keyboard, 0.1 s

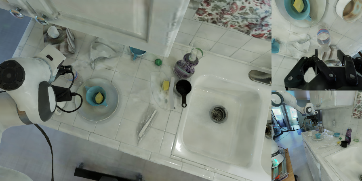R -301 742 253, -4 93 36, -99 0 -11, 58. Camera 1191, 0 97 22, 100 0 0

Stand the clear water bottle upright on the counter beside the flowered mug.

> a1 f5 w2
